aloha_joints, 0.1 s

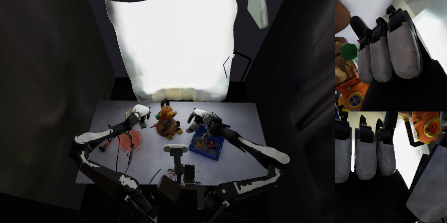R joints -7 -52 45 130 38 -147, 408 -80 191, -8 84 -53, -94 11 32, 60, tips 31 117 77, 34 32 83, 22 77 10, 38 76 -3, 52 74 -17. L joints 36 -55 65 -55 -16 101, 481 190 95, -11 -55 -83, 98 -18 -1, 45, tips 31 -103 76, 33 -33 78, 21 -71 12, 36 -70 -1, 51 -70 -13. Camera -127 9 1200, 53 3 -85, 4 -100 -2
[0.624, -0.958, 1.127, -0.961, -0.280, 1.759, 0.48, 0.031, -0.103, 0.076, 0.033, -0.033, 0.078, 0.021, -0.071, 0.012, 0.036, -0.070, -0.001, 0.051, -0.070, -0.013, -0.119, -0.916, 0.784, 2.262, 0.666, -2.571, 0.63, 0.031, 0.117, 0.077, 0.034, 0.032, 0.083, 0.022, 0.077, 0.010, 0.038, 0.076, -0.003, 0.052, 0.074, -0.017]

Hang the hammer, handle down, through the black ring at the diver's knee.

[0.721, -0.847, 0.843, -1.028, -0.641, 1.878, 0.45, 0.031, -0.104, 0.076, 0.033, -0.032, 0.079, 0.021, -0.071, 0.012, 0.036, -0.070, -0.001, 0.051, -0.070, -0.013, -0.119, -0.916, 0.784, 2.262, 0.666, -2.571, 0.70, 0.031, 0.116, 0.077, 0.034, 0.032, 0.083, 0.022, 0.077, 0.010, 0.038, 0.076, -0.003, 0.052, 0.074, -0.017]
